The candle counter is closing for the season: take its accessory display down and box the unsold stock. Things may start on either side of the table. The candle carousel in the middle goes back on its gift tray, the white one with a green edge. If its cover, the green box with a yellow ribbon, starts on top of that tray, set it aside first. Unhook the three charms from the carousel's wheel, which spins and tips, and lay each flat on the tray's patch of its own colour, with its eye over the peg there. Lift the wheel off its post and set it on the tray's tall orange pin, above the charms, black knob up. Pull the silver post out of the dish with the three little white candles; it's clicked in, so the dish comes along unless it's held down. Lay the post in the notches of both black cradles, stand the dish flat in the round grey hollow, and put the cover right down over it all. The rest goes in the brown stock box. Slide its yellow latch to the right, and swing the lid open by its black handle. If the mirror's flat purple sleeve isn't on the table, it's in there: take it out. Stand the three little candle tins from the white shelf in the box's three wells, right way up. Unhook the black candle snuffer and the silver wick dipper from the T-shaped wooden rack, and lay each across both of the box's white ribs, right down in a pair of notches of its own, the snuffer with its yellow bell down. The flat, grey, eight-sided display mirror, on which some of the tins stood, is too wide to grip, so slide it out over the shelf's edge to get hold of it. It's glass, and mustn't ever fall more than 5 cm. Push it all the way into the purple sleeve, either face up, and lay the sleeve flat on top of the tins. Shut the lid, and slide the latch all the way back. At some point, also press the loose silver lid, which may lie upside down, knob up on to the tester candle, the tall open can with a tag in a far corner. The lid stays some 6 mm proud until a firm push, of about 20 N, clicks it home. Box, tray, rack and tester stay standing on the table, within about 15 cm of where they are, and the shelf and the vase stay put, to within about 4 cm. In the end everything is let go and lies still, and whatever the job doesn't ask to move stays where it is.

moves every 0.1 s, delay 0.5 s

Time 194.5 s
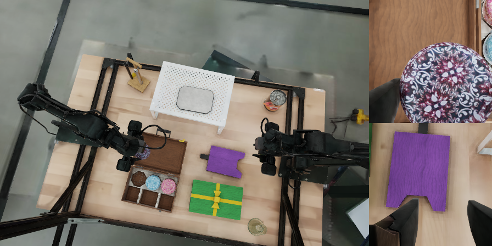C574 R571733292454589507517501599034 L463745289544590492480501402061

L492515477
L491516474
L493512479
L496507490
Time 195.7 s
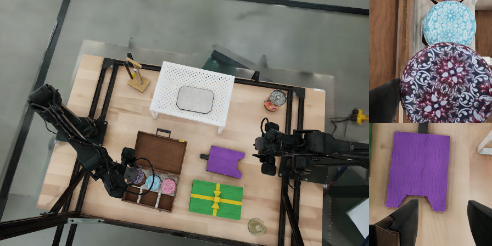C574 R571733292454589507517501599034 L455759268544590492480501402061

L499505498
L499505498
L500503498
hold
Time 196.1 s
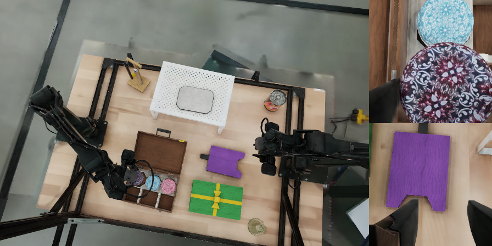C574 R571733292454589507517501599034 L455763267544590492480501402061

hold
hold
hold
hold
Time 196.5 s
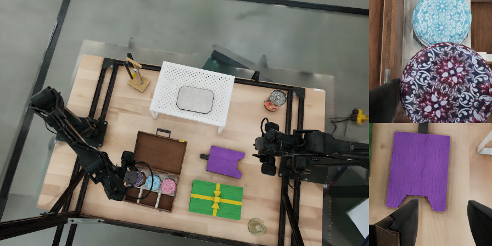C574 R571733292454589507517501599034 L454764266544590492480501402061

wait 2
L500508501
L501517501
L501513500
L501511500
L500511500
L500514502
L501508500
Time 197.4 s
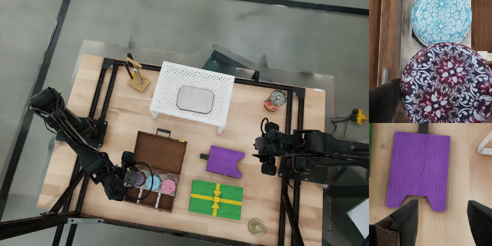C574 R571733292454589507517501599034 L455766266544590492480501402061

L500506500
L500506501
L500506500
L500506500
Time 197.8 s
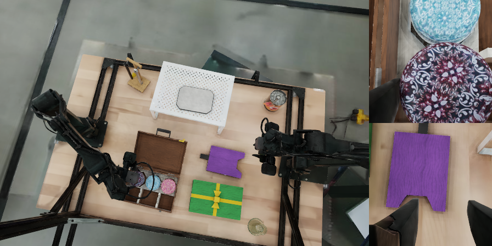C574 R571733292454589507517501599034 L455772266544590492480501402061

L500506500
L500505500
L500505500
L500504501
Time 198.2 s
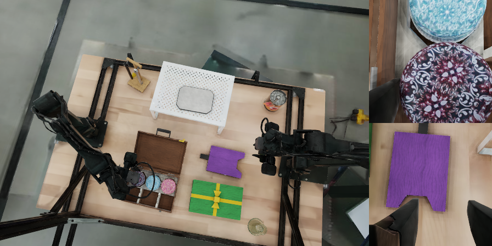C574 R571733292454589507517501599034 L455774266544590492480501402061

L500502500499500500514
L500500499499500500507
hold
hold
